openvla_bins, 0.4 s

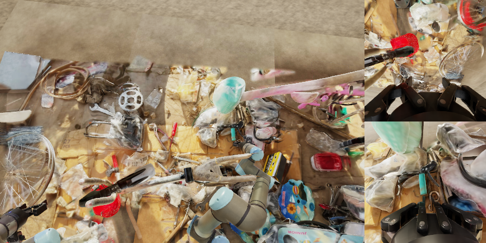R 408 154 1577, -8 -13 99, 98 15 10, 18. L -656 369 980, -5 -9 99, -99 15 -4, 87. Camera 1615, 0 -37 -93

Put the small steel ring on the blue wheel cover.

129 128 135 129 134 130 53 128 128 128 128 128 128 254
